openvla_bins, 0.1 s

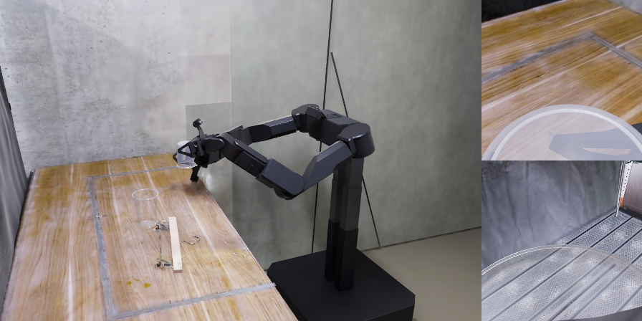R -224 -9 1802, -42 4 -91, 90 14 -41, 99. L -228 -50 1796, -92 14 36, 30 -32 90, 68. Base. Camera 790, 0 -94 -34

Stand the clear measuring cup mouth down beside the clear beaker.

129 127 128 128 129 129 255 128 128 128 128 128 128 71 128 128 128
